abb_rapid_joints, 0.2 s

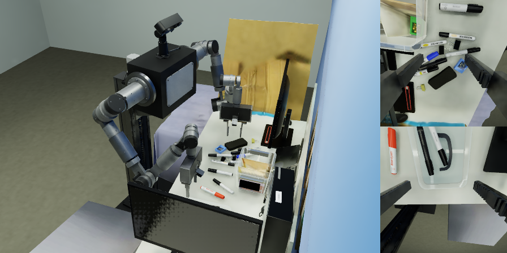R joints 133 -86 -108 -104 25 142 18, 381 -237 179, 1 0 -100, 21 -98 0, 91. L joints -107 -97 144 -129 -16 142 3, 366 210 188, 2 -3 -100, -94 -35 0, 61. Torso joints 666. Base. Camera 982 -1209 1285, -44 70 -56, 85 53 0
T_ROB_R: MoveAbsJ [133.2,-85.9,-107.8,-103.6,24.6,141.7,18.2], vmax, fine, tool0;
T_ROB_R: g_MoveTo 91.3;
T_ROB_L: MoveAbsJ [-106.8,-97.3,144.0,-129.1,-15.6,141.7,3.0], vmax, fine, tool0;
T_ROB_L: g_MoveTo 61.0;
Set_torso [665.8];
Set_base [0.0,0.0,0.0];

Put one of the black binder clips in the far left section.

T_ROB_R: g_MoveTo 92.0;
T_ROB_L: MoveAbsJ [-104.9,-96.0,143.2,-129.4,-15.2,139.2,5.2], vmax, fine, tool0;
T_ROB_L: g_MoveTo 61.2;
Set_base [-0.1,0.0,0.0];
